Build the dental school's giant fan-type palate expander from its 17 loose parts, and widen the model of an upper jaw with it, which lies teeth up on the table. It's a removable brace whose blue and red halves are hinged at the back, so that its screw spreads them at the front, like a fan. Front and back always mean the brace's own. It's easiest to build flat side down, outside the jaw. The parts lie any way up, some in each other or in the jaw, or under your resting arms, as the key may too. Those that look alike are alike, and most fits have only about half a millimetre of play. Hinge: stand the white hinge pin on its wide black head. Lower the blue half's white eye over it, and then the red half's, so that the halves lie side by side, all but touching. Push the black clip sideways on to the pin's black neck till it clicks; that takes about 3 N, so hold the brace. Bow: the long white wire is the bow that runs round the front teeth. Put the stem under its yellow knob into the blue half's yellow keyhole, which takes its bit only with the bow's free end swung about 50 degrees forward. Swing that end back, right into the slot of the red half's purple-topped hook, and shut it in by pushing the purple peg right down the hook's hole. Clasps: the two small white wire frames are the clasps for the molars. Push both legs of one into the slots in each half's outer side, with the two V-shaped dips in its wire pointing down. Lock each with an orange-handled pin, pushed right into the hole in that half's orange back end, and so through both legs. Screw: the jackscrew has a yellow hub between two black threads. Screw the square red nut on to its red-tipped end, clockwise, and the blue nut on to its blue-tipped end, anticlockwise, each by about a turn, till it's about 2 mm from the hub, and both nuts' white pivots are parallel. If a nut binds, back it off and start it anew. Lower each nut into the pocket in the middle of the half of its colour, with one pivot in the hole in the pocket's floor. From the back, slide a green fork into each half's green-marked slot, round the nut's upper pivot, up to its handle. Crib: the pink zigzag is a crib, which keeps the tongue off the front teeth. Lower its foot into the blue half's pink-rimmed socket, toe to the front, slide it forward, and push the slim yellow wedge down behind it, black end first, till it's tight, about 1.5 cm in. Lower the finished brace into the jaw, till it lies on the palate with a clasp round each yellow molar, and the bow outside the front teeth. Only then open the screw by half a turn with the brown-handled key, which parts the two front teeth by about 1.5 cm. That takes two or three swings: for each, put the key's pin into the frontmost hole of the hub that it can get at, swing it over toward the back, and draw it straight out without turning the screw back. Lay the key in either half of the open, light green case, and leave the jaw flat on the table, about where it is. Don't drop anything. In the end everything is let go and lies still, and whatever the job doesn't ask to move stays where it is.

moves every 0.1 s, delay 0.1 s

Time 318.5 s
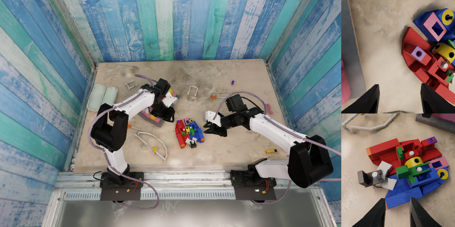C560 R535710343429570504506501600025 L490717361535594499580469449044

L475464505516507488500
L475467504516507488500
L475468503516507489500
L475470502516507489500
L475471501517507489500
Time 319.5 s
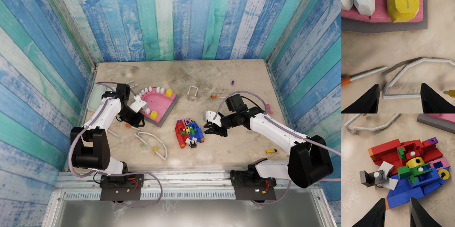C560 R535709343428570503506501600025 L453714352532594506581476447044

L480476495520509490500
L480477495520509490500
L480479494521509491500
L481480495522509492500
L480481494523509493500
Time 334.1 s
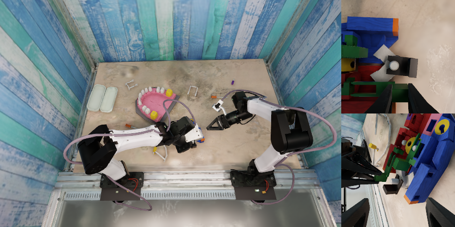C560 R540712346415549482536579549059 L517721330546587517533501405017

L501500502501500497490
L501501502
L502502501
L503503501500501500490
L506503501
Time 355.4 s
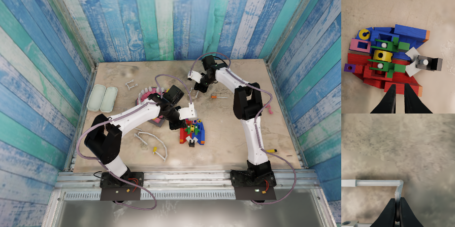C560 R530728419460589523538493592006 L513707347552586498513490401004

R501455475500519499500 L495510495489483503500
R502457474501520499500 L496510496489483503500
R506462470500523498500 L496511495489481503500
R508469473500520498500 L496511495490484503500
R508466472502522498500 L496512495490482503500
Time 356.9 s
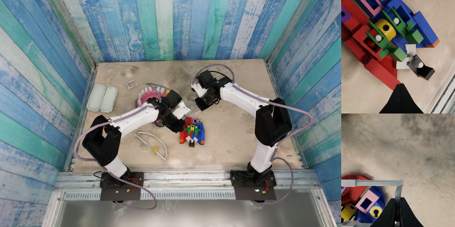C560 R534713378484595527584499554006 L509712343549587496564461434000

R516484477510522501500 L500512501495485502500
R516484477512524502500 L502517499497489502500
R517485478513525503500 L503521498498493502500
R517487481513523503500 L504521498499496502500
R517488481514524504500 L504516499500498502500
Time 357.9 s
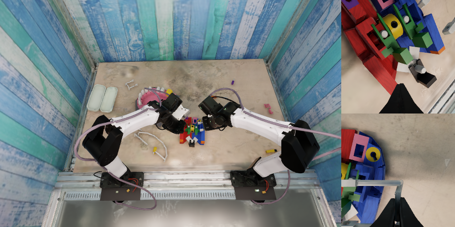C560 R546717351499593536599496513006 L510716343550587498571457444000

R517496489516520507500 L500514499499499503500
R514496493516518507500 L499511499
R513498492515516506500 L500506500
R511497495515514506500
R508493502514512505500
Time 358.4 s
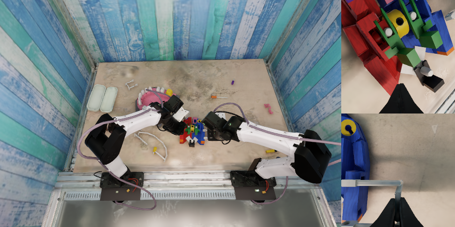C560 R550720342502591541600498499006 L510719343548588497573459446000

R507494506513509505500
R506495508512507504500
R506498506511505503500
R505498506511505503500
R503497506511504503500
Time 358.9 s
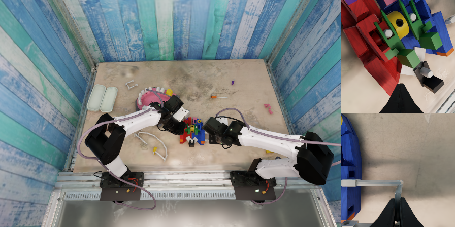C560 R552723340503591542600499494006 L510719343548588498573459445000

R504499506510504503500
R504500505509503502500
R504500505509503502500
R504499506508503502500
R504498506508503502500
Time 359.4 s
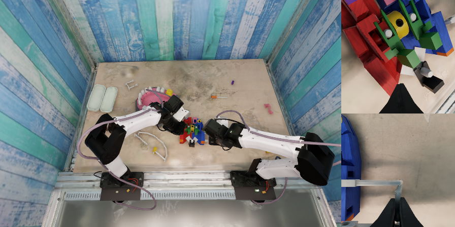C560 R552723340503589545600500494006 L510719343548588498573459445000

R504498506507503502500
R504498506507503502500
R504498506507503502500
R504497505507503501500
R503496505505502501500
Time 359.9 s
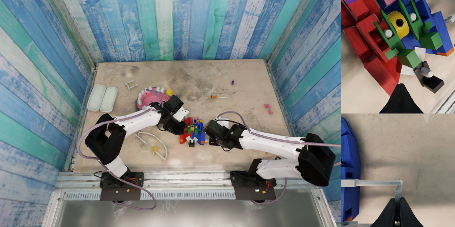C560 R553724340503588547600500493006 L510719343548588498573459445000

R500494505505502501500
R498493505504501502500
R499496502
R499498501
hold
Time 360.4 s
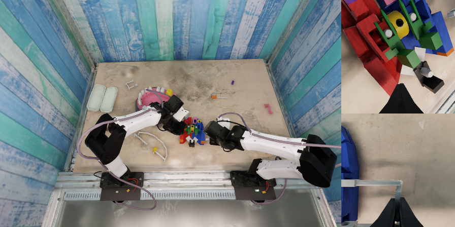C560 R553723341503586551600502491006 L510719343548588498573459445000

hold
hold
R499504501 L501506501501500499500
R498508503500500501500 L502512503
R498508503 L503511504
R501512501498501499500 L505508506502500497500
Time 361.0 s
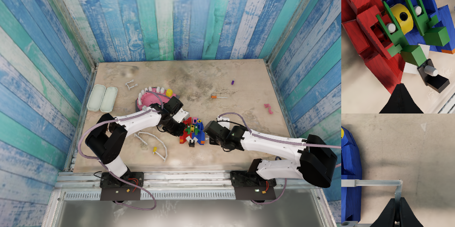C560 R552723342501586552600504491006 L509723342546589496574459446000

R503514499497501498500 L506504507503500497500
R504516498497501497500 L505503506503500497500
R504514498497500497500 L504506505502500498500
R504512498497500497500 L502509503
R504512498497500497500 L500512502
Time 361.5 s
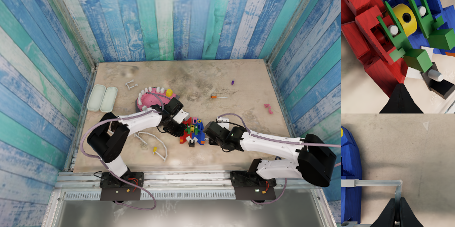C560 R552724342501586552599504491006 L510724343548588497573458445000

R504512498497500497500 L499515501
R504512498497500497500 L497515500
R504512498497500497500 L495515500
R504510498497500497500 L494515499499499504500
R503507498497500498500 L493515499499499504500
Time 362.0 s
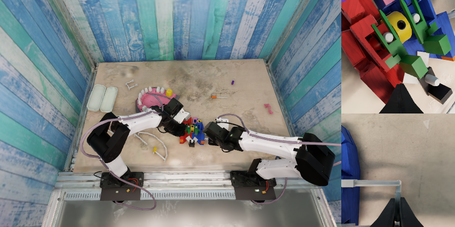C560 R552726342502586551600503491006 L512724343552586498571456444000

R503505497 L493514498498499505500
R503504497 L492514498498499505500
R503503497 L492514498498499505500
R502502497 L491514498498499505500
R502502497 L491514498498499506500
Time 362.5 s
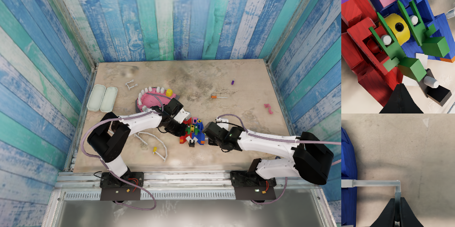C560 R553728342504586550599502490006 L513724343553585498569455444000

R500499498 L489510498499498506500
R498495500 L489509497499498506500
R498495501 L489508497499498506500
R498494501 L488508497498498506500
R498494502 L488508497498499506500
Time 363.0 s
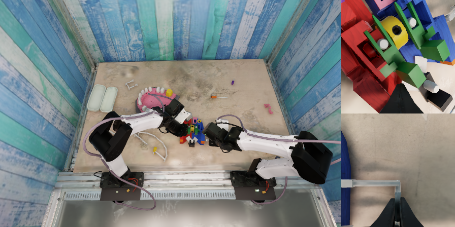C560 R553729341504587549600501490006 L514725343553585498569455443000

R498495502 L488508497498499506500
R497494502 L488508497498498506500
R497495502 L488508497498498506500
R497495502 L489508497498498506500
R497496502 L488508497498499506500
R498497502 L488508497498499506500
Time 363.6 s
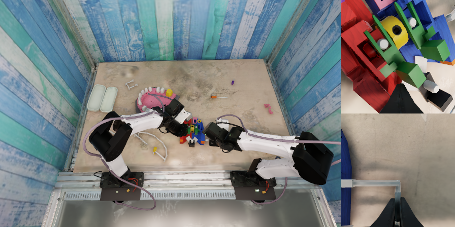C560 R553728341503587549600502491006 L514725343553585498569455443000

R499498501 L489508497498499506500
L489508497498498506500
L489508497498498506500
L488508497498498506500
R503500500 L488508497498499506500
R506500499500500499500 L489508497498499506500
R507500499 L489508497498499506500
R508502498500500495500 L489508497498498506500
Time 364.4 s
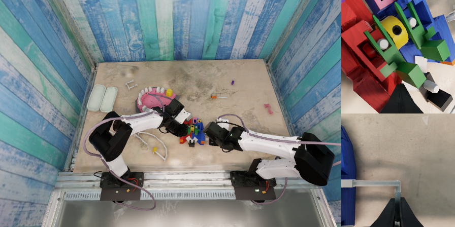C560 R553726342502586550600503491006 L514725343553585498569455443000

R508504497499500492500 L488508497498498506500
R508504497499500490500 L488508497498498506500
R507503499500500489500 L488508497498499506500
R506504500500500488500 L488508497498499506500
R507504500500500487500 L489508497498499506500
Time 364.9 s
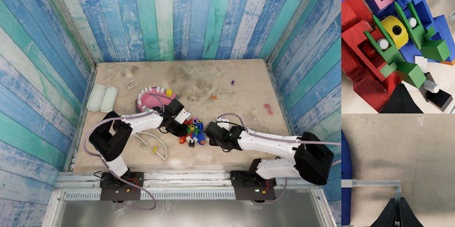C560 R554726341507587549600496492006 L514725343553585498569455443000

R507504500501501487500 L489508497498498506500
R507504499501501487500 L489508497498498506500
R507504499501502488500 L489508497498498506500
R507504499501502488500 L488508497498499506500
R505503500501502491500 L489508497498499506500
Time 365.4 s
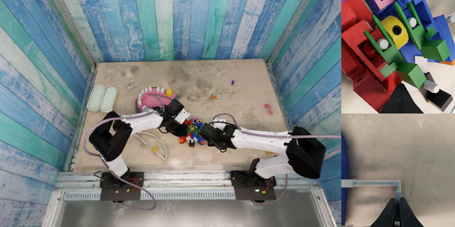C560 R553726341516585549599486494006 L514725343553585498569455443000

R503504500501501492500 L489508497498499506500
R504504500501502494500 L488508497498498506500
R505504500500502494500 L488508497498498506500
R506504499500502495500 L489508497498498506500
R506504499501502495500 L489508497498499506500
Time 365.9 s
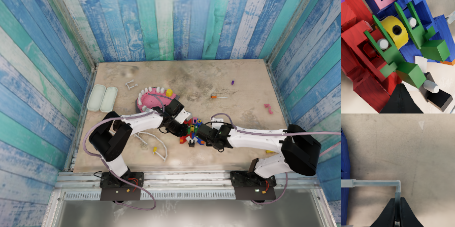C560 R553726341518585549598483494006 L514725343553585498569455443000

R506505499501502496500 L488508497498499506500
R506505499501502496500 L489508497498499506500
R506504499500501496500 L489508497498498506500
R505503499500501497500 L489508497498498506500
R504502499 L488508497498498506500
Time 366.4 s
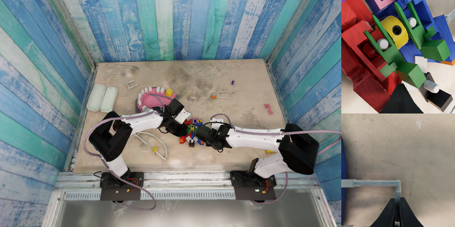C560 R553727341521584550598481492006 L514725343553585498569455443000

R503502499 L488508497498499506500
R502501499 L488508497498499506500
R502502499 L489508497498499506500
R502502499 L489508497498498506500
R502502499 L489508497498498506500
R501502499 L488508497498498506500
R501502499 L488508497498499506500
R502502499 L488508497498499506500
R501501499 L488508497498499506500
L489508497498498506500
L489508497498498506500
L489508497498498506500
R499500500 L489508497498499506500
R498501500 L489508497498499506500
R496501500 L489508497498499506500
R495500500 L489508497498498506500
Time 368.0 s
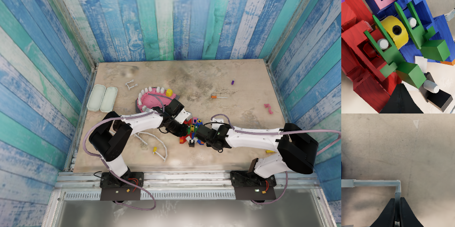C560 R554727341522584550597479492006 L514725343553585498569455443000

R493499501 L488508497498498506500
R492498502 L489508497498498506500
R491497502 L489508497498499506500
R490496503 L489508497498499506500
R490494504502501503500 L489508497498499506500
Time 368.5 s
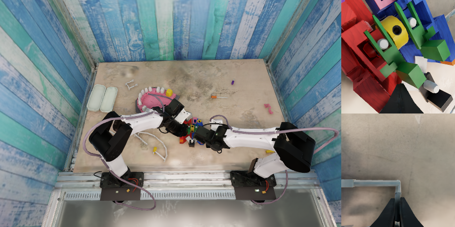C560 R554729340524584549597477493006 L514725343553585498569455443000

R490494504502501503500 L489508497498498506500
R490493505502501503500 L489508497498498506500
R490493505502501503500 L489508497498498506500
R491493505502501503500 L488508497498499506500
R493494504 L488508497498499506500
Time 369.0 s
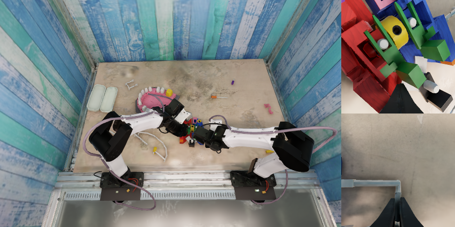C560 R552728341523584549597478492006 L514725343553585498569455443000

R497497502 L489508497498499506500
R497498501 L489508497498498506500
R497498501 L489508497498498506500
R497499501 L489508497498498506500
R497499502 L489508497498499506500
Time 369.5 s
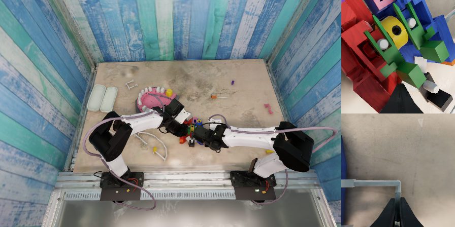C560 R552727341523584549597479492006 L514725343553585498569455443000

R498500501 L489508497498499506500
L489508497498499506500
L489508497498498506500
L489508497498498506500
L489508497498499506500
R499501501 L489508497498499506500
R498501501 L489508497498499506500
R497501501 L489508497498498506500
R495501501 L489508497498498506500
R493501501 L489508497498499506500
R492501501 L489508497498499506500
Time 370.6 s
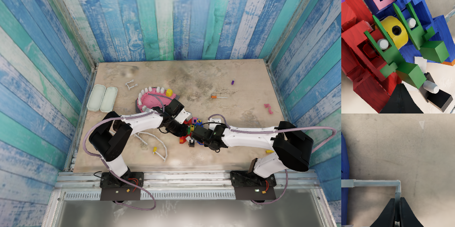C560 R551727342523583550597478492006 L514725343553585498569455443000

R491502501 L489508497498499506500
R489502501 L489508497498498506500
R488502501499500503500 L489508497498499506500
R488503500499500504500 L489507497498499506500
R490503500499500504500 L490507497498499505500
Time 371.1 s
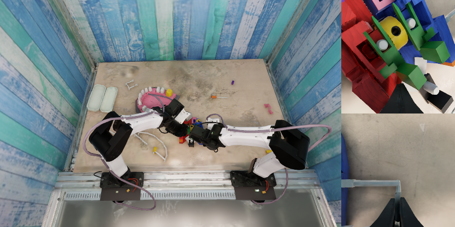C560 R551727342525583550597475492006 L513725344553585498570456443000

R491503499499500504500 L490506496498499505500
R491503499499500504500 L490507496498499505500
R491503499499500504500 L490507496498499505500
R491503499499500504500 L490506496498499505500
R492503499499500504500 L491506496498499504500
R497502499 L491506496498499504500
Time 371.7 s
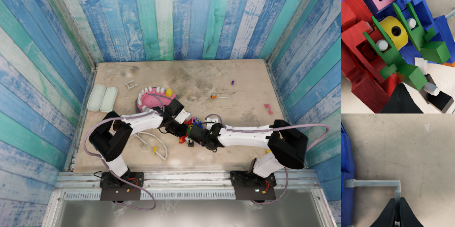C560 R548727342522583551597478492006 L513725344552585499570456443000

R501501498 L491506496498499504500
R502500498 L491506496498499504500
R502500498 L491506496498499504500
R502500498 L491506496498499504500
R502500498 L491506496498499504500
R502500499 L491506496498499504500
R502500499 L491506496498499504500
R501500499499500500514 L491506496498499504500
R501500499499500500510 L491506496498499504500
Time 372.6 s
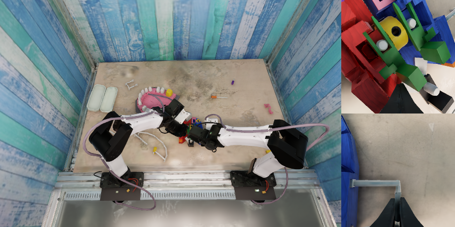C560 R547727342522584550598479492009 L513725344552585499570456444000

R501499500500500500506 L491506496498499504500
R503497503 L491506496498499504500
R503497503 L491506496498499504500
R502498502 L491506496498499504500
R502498502 L491506496498499504500
R502498502 L491506496498499504500
R502498502 L491506496498499504500
R502498502 L491506496498499504500
R502498502 L491506496498499504500
R503492497501501498500 L493504496498499505500
R504487491500501497500 L495502496497499505500
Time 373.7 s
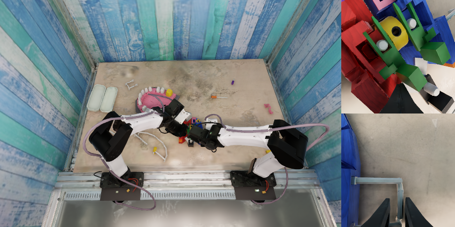C560 R547728342521584549598480493016 L513725344552585499570456444000

R505481487499502497500 L496499497497499505500
R504476485499502497500 L498496497497499505500
R503466491498506499529 L497491496497500505500
R503460496498511500529 L497486496497500504500
R501462509497517504515 L495477495496501503500
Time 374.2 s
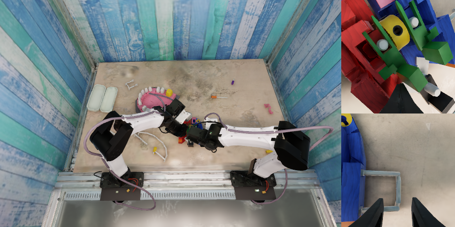C560 R545718340522584549598481491044 L512726343548588498573459445000

R501470517497522506500 L495467494496501501500
R505483521495523505500 L494454501498502497500
R505494519493523504500 L495443509501502494500
R505502512491518502500 L498438515503502490500
R504502514491520504500 L505434522507502487500
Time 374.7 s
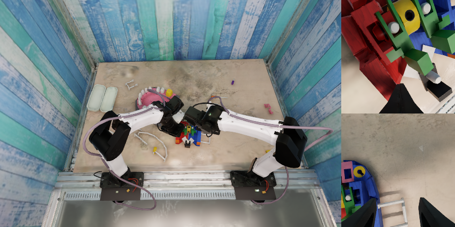C560 R543707351524586546594492466044 L503722342536593490579464450000

R503500519492522505500 L512433528510503483500
R503500525492525507500 L517441525511503482500
R504502526492526507500 L520449519510504482500
R505505524492526507500 L522455512509504483500
R505507524492526507500 L524456512509504483500
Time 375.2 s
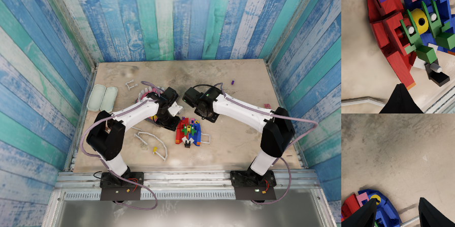C560 R542704365526589537581501441044 L500716345535593490580465451000

R506510524492526507500 L526456514510504482500
R507512524492526507500 L527456515511504481500
R509515523492526507500 L525460513509503482500
R509517523492526507500 L519470508506502486500
R510520523492527507500 L514483506503502490500
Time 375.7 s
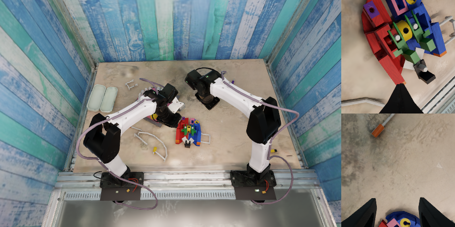C560 R544704380527592529558508419044 L504706348545589496575461446000

R510521523492527508500 L509495503501501495500
R512524522491527508500 L505500502
R513525521491527508500 L503501501
R514528520491527508500 L501502501
R514529516491526507500 L500502500
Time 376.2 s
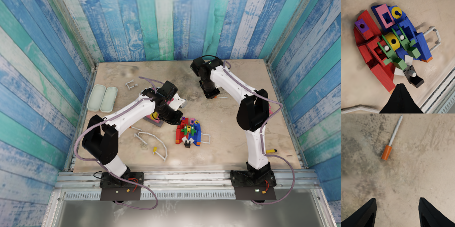C560 R549708396525595521529513405044 L506704349549587497572458445000

R509526506491520506500 L500503500
R508524502491517505500 L500503500
R506522500491515505500 L500503500
R506522503492514505500 L499503500
R507524501491513504500 L499502500
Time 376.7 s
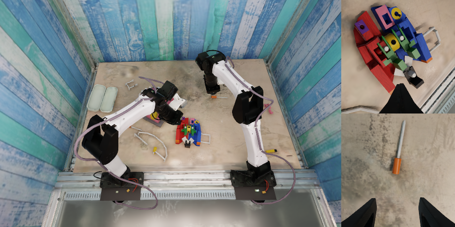C560 R552712404523596517508515402044 L506704349549587497572458445000

R506523496490510503500 L499502499
R504521494491508503500 L499502500
R503519493491506502500 L499502500
R503519495492506503500 L500502500
R503520497492506503500 L500502499
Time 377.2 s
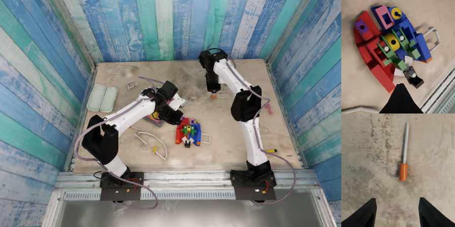C560 R554713407522596515501515401044 L506704349549587497572458445000

R504522496491506503500 L500502500
R503521495492506502500
R502520492491505502500
R500518489491504502500
R500517489491503502500
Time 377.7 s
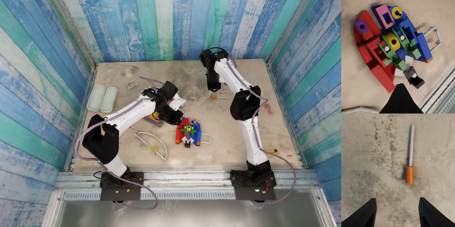C560 R555715409522596515498516401044 L506705349549587497572458445000

R500518489491503502500
R500518489491503502500
R501516491492503501500
R500510493495502501500
R500503496
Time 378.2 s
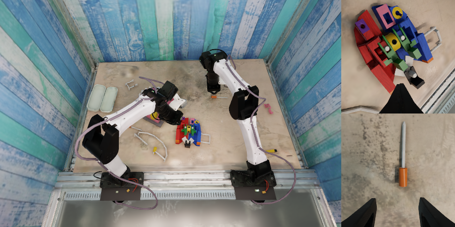C560 R556719407521598507495508400044 L506705349549587497572458445000

R499498498
R500498498
R501498499
R501498499
R501498499
R501498499
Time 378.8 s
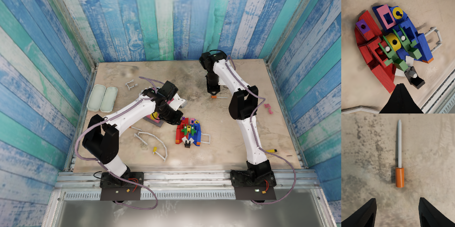C560 R555720406521598506494507400044 L506705349549587497572458445000

R500496501
R500495502
R500494502
R499494502
R501503507502499500494
R502512511503498501494
R502512511503498501488
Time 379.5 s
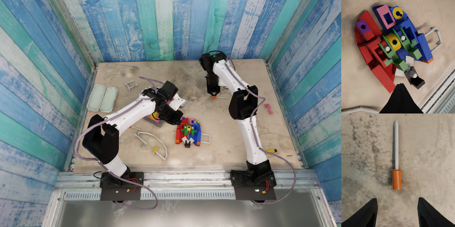C560 R556721406521598505494506400039 L506705349549587497572458445000

R504517511503498501491
R503514512504498501495
R501512511503498501500
R500508511504498501500
R500508511504498501500
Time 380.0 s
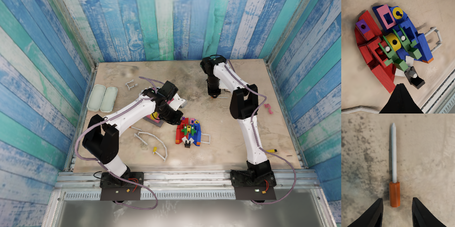C560 R558728406522598503494505400030 L506705349549587497572458445000

R500510509504498501500
R500507509503498501500
R500505509504498501500
R500503509504498501500
R501505506503498501500
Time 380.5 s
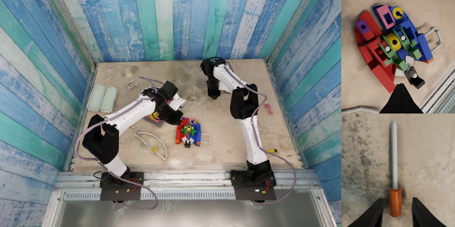C560 R559732406522598502494504400030 L506705349549587497572458445000

R501503506502498501500
R500500508503498501500
R499497509504498501500
R499497509504498501500
R498497508504498501500
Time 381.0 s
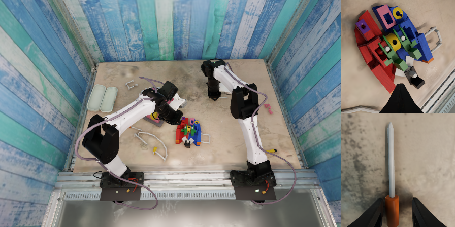C560 R559734406522598502494503400030 L506705349549587497572458445000

R499497507503498501500
R499497507503498501500
R499496506503498501500
R499496506
R500497504
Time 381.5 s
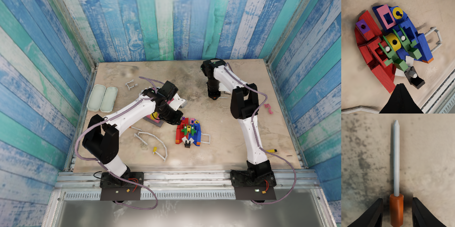C560 R559734407521598504495505400030 L506705349549587497572458445000

R500498502
hold
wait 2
R500499499500501500495
R500499499500501500495
R500499500500501500490
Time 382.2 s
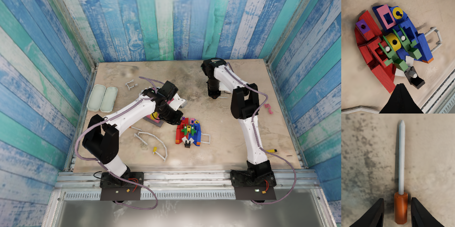C560 R559733408521598505496506400026 L506705349549587497572458445000

R500500499500501500490
R500500499500500500490
R500500499500500500491
R500500499500500500492
R500501499499500499494
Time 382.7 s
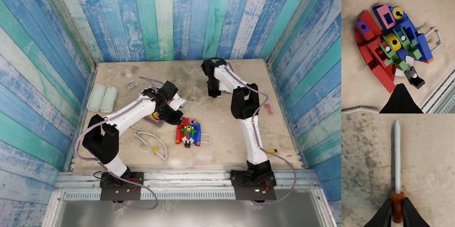C560 R559733408521598505496506400012 L506705349549587497572458445000

R500501500499500499495
R500501500499500499495
R500501500499500500505
hold
hold
R500502499
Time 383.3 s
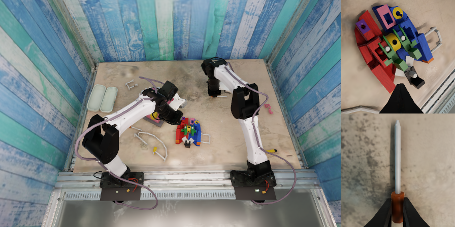C560 R559732409520598506496507400012 L506705349549587497572458445000

R501504497
R501505496
R501506496
R501506497
R500506498
